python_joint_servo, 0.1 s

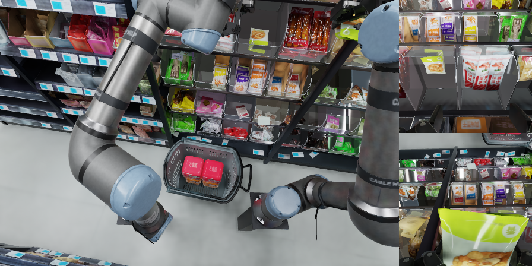R joints -68 -73 -53 -118 76 -153, 359 -380 1387, 48 -6 -88, 14 99 1, 77. L joints -123 -95 -55 -79 106 -199, 495 -71 1340, 68 -10 -73, 14 99 0, 88. Camera -171 -4 1775, 47 2 -88, 3 -100 -1
right.servo_j([-1.193, -1.276, -0.929, -2.062, 1.332, -2.678])
right.gripper.move(0.077)
left.servo_j([-2.140, -1.661, -0.967, -1.375, 1.857, -3.467])
left.gripper.move(0.088)

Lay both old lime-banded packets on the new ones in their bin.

right.gripper.move(0.076)
left.servo_j([-2.038, -1.578, -0.951, -1.443, 1.793, -3.383])
